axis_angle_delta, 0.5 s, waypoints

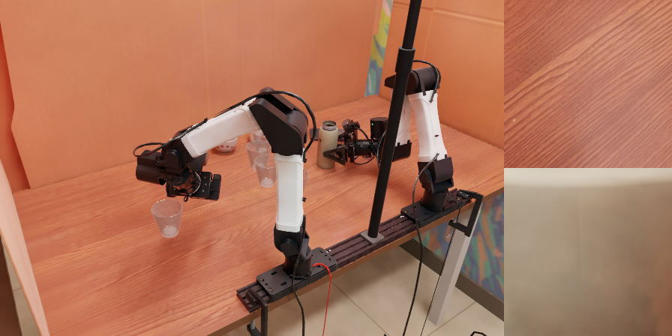R 375 -172 72, 74 65 -16, 66 -75 -2, 91. L 293 361 137, 52 -48 -70, -66 -75 3, 91. Camera -588 741 782, 73 -45 -52, -53 -85 0

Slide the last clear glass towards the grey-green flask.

right position: 0.0 0.0 0.0; gripper: 9.1
left position: -0.5 11.0 -0.6; rotation: 0.89 0.46 0.06 4.1; gripper: 9.1
